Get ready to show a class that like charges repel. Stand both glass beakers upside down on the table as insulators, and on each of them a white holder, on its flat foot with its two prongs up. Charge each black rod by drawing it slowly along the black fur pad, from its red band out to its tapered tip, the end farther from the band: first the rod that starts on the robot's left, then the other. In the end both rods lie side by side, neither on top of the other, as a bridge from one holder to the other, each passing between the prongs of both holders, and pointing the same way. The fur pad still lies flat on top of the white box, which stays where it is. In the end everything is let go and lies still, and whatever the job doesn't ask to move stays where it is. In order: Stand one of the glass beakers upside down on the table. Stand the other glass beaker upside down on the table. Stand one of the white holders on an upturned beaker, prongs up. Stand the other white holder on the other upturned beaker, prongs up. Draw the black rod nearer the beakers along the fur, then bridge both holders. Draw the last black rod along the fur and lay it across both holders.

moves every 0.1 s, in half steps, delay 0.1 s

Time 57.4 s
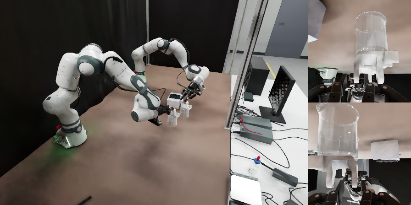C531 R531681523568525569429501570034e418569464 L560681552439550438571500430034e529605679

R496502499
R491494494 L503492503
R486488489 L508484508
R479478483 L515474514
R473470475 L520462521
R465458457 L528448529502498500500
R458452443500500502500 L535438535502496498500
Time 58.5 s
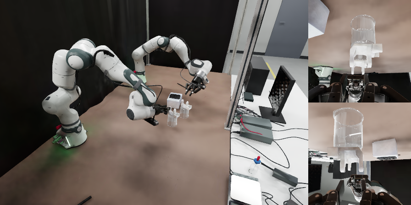C531 R524674507567532567429500571034e407561463 L574671560448555434579500438036e528596686

R437510352481500520527 L597540641547440476526
R429516352479500522514 L587544659552434477512
R419518352478500524500 L577544676556432480500
R411520352478498524500 L570542686557430482500
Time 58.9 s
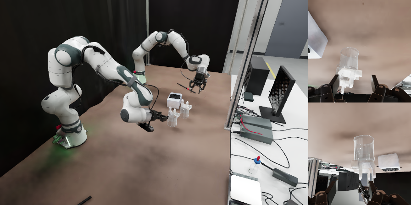C531 R516677483563547561430501572062e399557460 L592678579476573436594502467062e522584691

R404518355478498526500 L565540691560430487500
R398518356478500526500 L562538688562428490500
R393520357475500527500 L556534685563428496500
R391520358475500527500 L555532681560430499500
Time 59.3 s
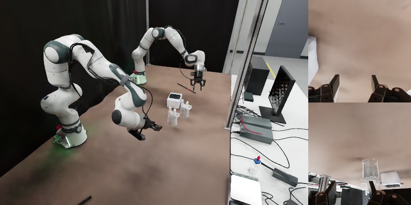C531 R503680459556563553431501572062e392554459 L602687608498591458600504505062e515574692

R388520360475500527500 L544530674555434502500
R387520359477500528500 L535528668550438507500
R384522361477498528500 L514524653543446510500
R384522361477498528500 L501520638537452510500
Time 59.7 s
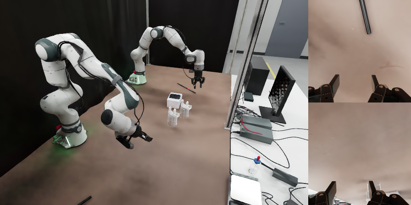C531 R487683436547577543431501573062e386552457 L608693633504599484592503538062e512572689

R382524362477500530500 L493524609529464509500
R381524364477500530500 L490528590525472508500
R381526366477500530500 L491532557518482504500
R378526368477500530500 L498538534512490501500
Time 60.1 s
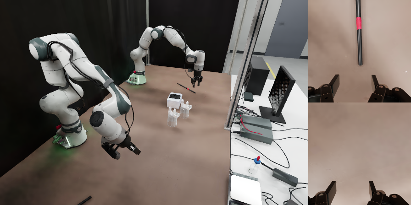C531 R471686413535588531432501573062e383552455 L607697648499600496584503554062e512572689

R377526367477500530500 L502534517508496500500
R374526369477500530500 L508528510507498497500
R372526370477500530500 L513516507507500495500
R367528371479500530500 L515506506506500493500
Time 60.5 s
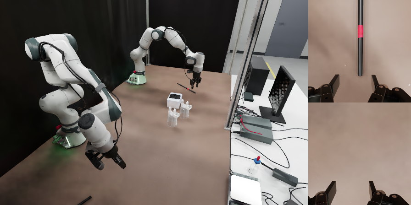C531 R455689394524595519433502574062e381552452 L605702649497600497583504556062e513573688

R367530383479498530500 L517498506506500493500
R368534394481498529500 L517496506506500493500
R379540411484500527500 L517496506505500495500
R388546425486500526500 L517496506505500495500
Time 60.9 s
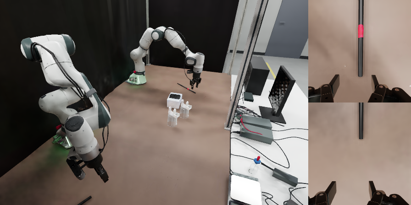C531 R437690376512599507433503574062e378552450 L605702649497600498583503556062e513574688

R405552441491498523500 L514498503505500495500
R417558452493498521500 L512498501
R440562468496498516500 L508500500
R455566480499498514500 L506500499
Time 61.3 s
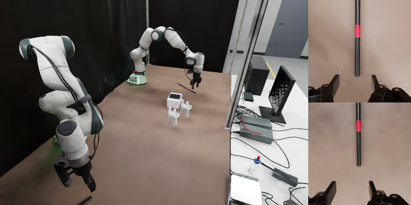C531 R424694367505600500434503575062e379553447 L607702650500600500583500556062e512574687

R470560489500496510500 L504502501
R475552492502496511500 L502504500
R479538495502496509500
R481528496503496507500
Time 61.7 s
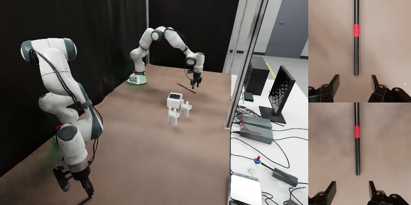C531 R422700366503600499434503575062e382554444 L607702650500600500583500556062e512574687

R482522496503496507500
R482520496503496507500
R482520496503496507500
R482520496503496507500
R484520496503496507500
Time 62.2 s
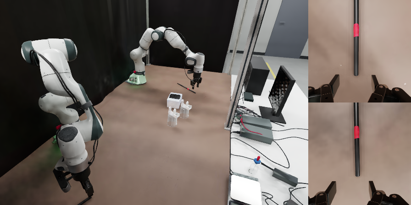C531 R422700366502600499434502575062e383555443 L607702650500600500583500556062e513574687

R487516495503496505500
R493510494
R499502494
R503498495
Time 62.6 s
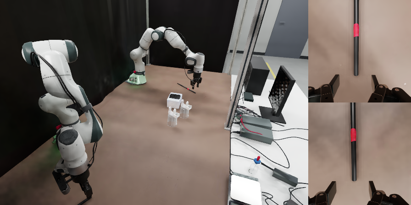C531 R420703366500600500433500575062e384556442 L607702650500600500583500556062e513574687

R502496498
R502496502
R501498504
R499498506
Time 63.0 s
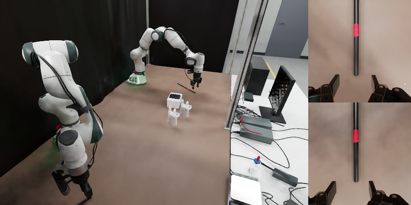C531 R420703365500600500433500574062e384556441 L607702650500600500583500556062e513574687

R499498504
R499496504
hold
hold
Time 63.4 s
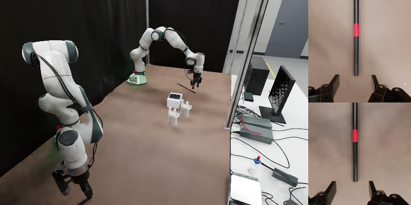C531 R420703365500600500433500574062e384556441 L607702650500600500583500556062e513574686

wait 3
L498510502
L498522502
L498536502
L498550502
L502554502
L504552501
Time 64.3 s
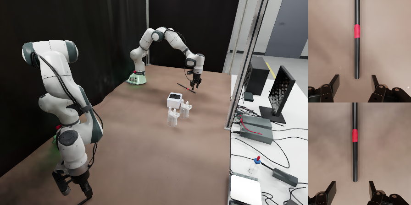C531 R420703365500600500433500574062e384556441 L606707650499600501583500556062e514576686

L506546499
L507538497
L507530495
L507524495
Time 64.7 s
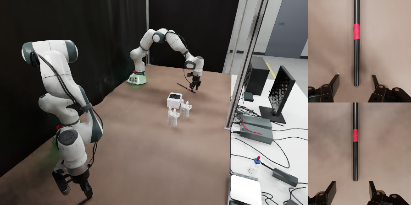C531 R420702365500600500433500574062e384556442 L606712651499600502583500556062e516578685

L509520496
L509516496
L509514496
L509512496
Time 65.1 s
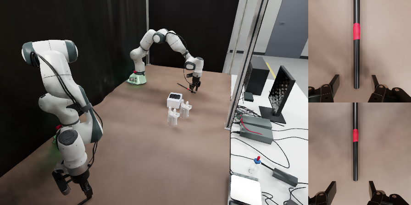C531 R420702365500600500433500574062e384556442 L606713651499600502583500556062e516579685

L509510496495500497460
L507510495496500499460
L503506497496500499460
L501504496498500500460
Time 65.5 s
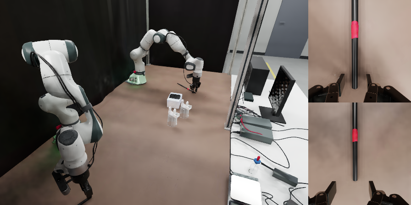C531 R420702365500600500433499574062e384556442 L607714651500600501583499556034e517580685

L501500494498500500474
L501498496498502502482
L501498496498502502489
L500498498500502500489
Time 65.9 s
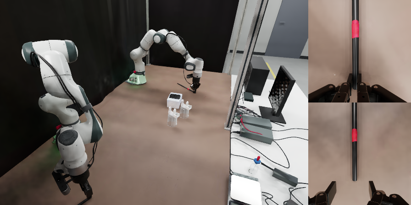C531 R420702366500600501433499574062e384556442 L607715650500600500583500556011e517580685

L500498500500502500489
hold
hold
hold
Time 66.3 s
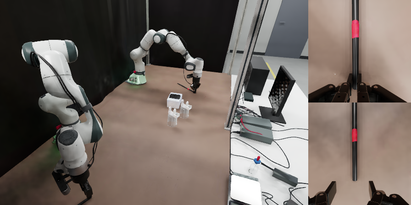C531 R420702365500600500433499574062e384556442 L607715650500600500583500556011e517580685

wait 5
L498484502
L498468502
L492430488500504500490
L485394476502510502490
L458386431502528502490
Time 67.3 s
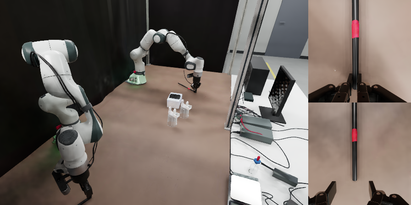C531 R420702366500600500433500574062e384556442 L608711649501600499584500555011e516579685

L435394391502544502490
L407414368502558500490
L391434366506564499490
L380444378506568499490
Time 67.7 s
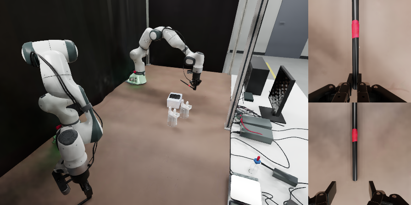C531 R420702365500600500433500574062e384556442 L600696630499600496594503535011e509573683

L377446392507568497490
L374444404507568497490
L373440411507568497490
L374442422509566496490
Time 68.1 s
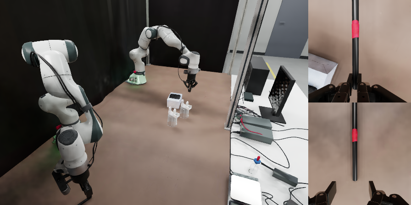C531 R420702365500600500433500574062e384556442 L579688605496600495600504496011e502569679

L379446429509562496490
L389456440507558495490
L399464448507554495490
L410474461508548494490
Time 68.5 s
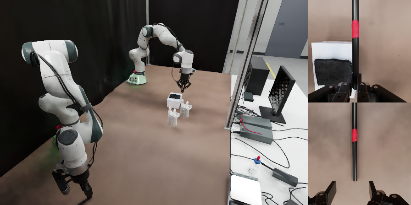C531 R420702365500600500433500574062e384556442 L561681590494600496594504465011e496567677

L416480471508544494490
L422488480508538494490
L427494489508534494490
L436502500508530494490
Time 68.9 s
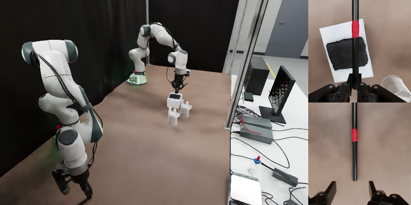C531 R420702365500600500433500574062e384556442 L548680581493600497585504447011e493566675

L443508506506526493490
L456514513506520491490
L468520513504516491490
L482522516504512491490
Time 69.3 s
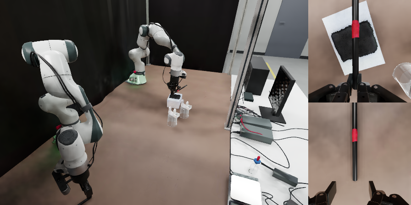C531 R420702365500600500433500574062e384556442 L539683579492600499579505438011e491566674

L492524517504508491490
L500524516504506491490
L505522513502504490490
L506520512502504490490
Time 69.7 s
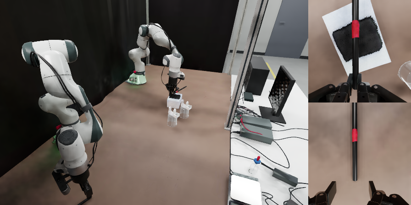C531 R420702365500600500433500574062e384556442 L537686579493600500577505437011e491566674

L506518512502504490490
L506512512504504491490
L506510510504504493490
L506506510502502492490
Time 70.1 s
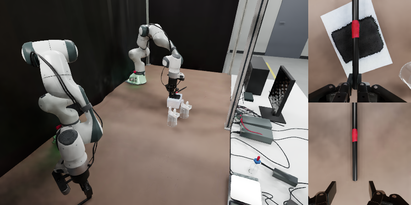C531 R420702365500600500433500574062e384556442 L537687580493600500577505436011e491566674

L506506508502502492490
L506506508502502492490
L504504509504502493490
L503502507
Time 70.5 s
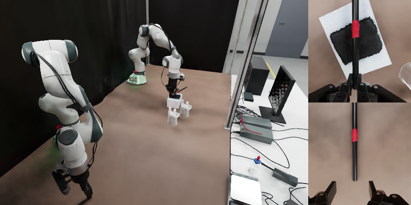C531 R420702365500600500433500574062e384556442 L538688580495600500576504435011e491566673

hold
hold
hold
hold
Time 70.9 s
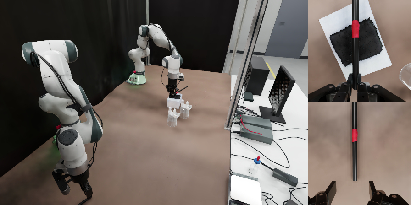C531 R420702365500600500433500574062e384556442 L538688580496600501576503435011e491566673

hold
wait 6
R500512500 L496504499
R498524500 L495510497
R497538497 L493516496
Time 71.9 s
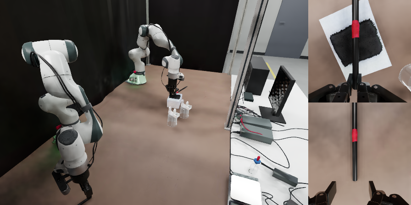C531 R420702366500600500433500574062e384556442 L538688580497600501576503435011e491566673

R497552497 L494520492
R497558495 L494522490
R499560494 L496524489
R502556492 L497526487
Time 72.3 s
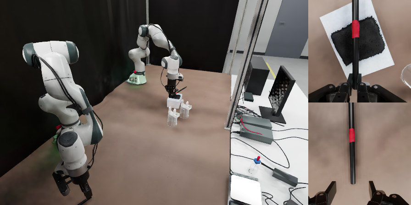C531 R419707366500600500434501575062e386557440 L537689580497600501576503435011e490566673

R504550493 L495528485
R504540491 L494528480
R505534489 L493528478498500502490
R505528489 L493524476
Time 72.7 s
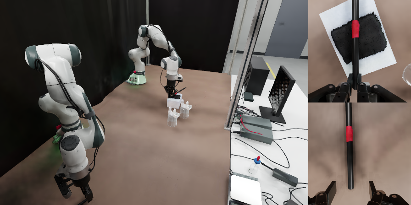C531 R419712367500600500434500575062e389559438 L535691580497600501576503435011e490567672

R505524487 L494522474
R505522487 L492518473
R505520487 L490518471497500503490
R505518487500498500460 L489516467
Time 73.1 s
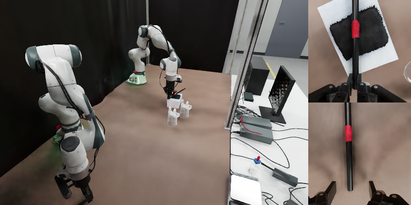C531 R418713367500600500434500575062e389559437 L534692578497600501576502435011e490567671

R507518487500498500460 L488516464
R507518489502498500460 L486516462497498505490
R505518489502496500460 L487516460497498505490
R505514489502498500471 L486516456496498507490
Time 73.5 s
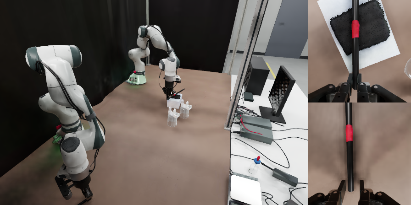C531 R419714366500600500433500575021e390560436 L531692576498600500576502435011e489568670

R502508492500498500479 L484516455496498507490
R501502496500500500488 L482516453496498507490
R500502502500500500489 L480516452496498507490
R499502504502500500489 L481514450496498507490
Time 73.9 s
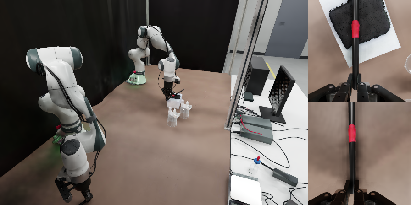C531 R419715365500600500433500574011e391561434 L529692573497600499576501435011e489568669

R499502504 L479514450496498509490
R499502504 L479514450496498509490
R499502504 L478514452496498509490
R499502504 L476514451496498509490
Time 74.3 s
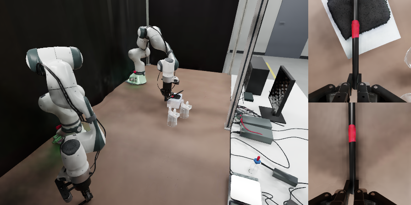C531 R419715365500600500433500574011e391561434 L526692569497600498576501435011e489569668

R499502504 L476514451496498509490
R499502504 L474516451496498509490
R499502504 L474516451495498511490
R499502504 L472516451497498512490
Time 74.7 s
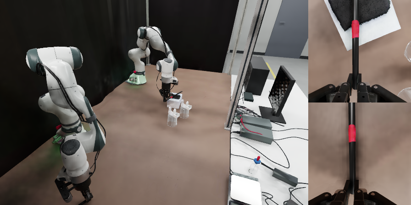C531 R419715365500600500433500574011e391561434 L524692566497600497576500435011e488570667

R499502504 L472516451497498512490
R499502504 L470518450497498512490
R499502504 L468518450497498512490
R499502504 L468518452497496512490
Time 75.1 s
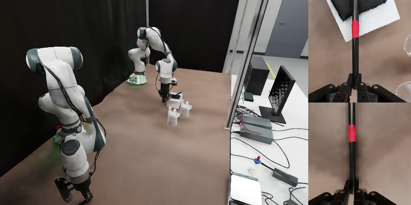C531 R419715365500600500433500574011e391561434 L521692562497600496576500434011e488571665

R499502504 L468518452497496512490
R499502504 L468518452497498514490
R499502504 L468518452497498514490
R499502504 L468518452497498514490
